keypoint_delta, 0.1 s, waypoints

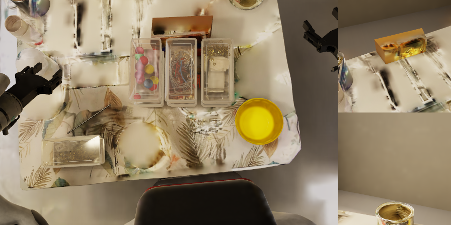R 274 654 302, -37 29 88, 92 -1 39, 64. L -360 684 215, 19 69 69, 94 6 -32, 50. Camera 866, -9 98 16, 100 9 0

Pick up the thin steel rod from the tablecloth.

L506521496488520471535521472
